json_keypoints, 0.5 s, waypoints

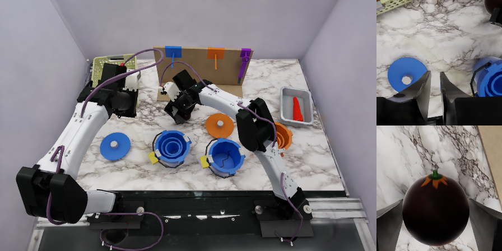R 414 67 30, 23 45 -86, 88 -47 -1, 89. L 323 245 193, 56 -10 -82, -19 -98 -1, 15. Camera -109 44 852, 49 -1 -87, -1 -100 0
{"right": {"points": [386.1, 13.1, 133.9, 365.8, 92.5, 30.8, 461.3, 41.0, 29.5]}, "left": {"points": [255.7, 257.4, 291.9, 319.4, 227.9, 193.0, 326.1, 262.2, 193.2]}}

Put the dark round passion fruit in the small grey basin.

{"right": {"points": [386.0, 15.1, 134.3, 384.7, 85.4, 31.2, 444.5, 52.5, 30.7]}, "left": {"points": [255.6, 257.4, 291.9, 319.4, 228.6, 193.0, 325.7, 261.7, 193.2]}}
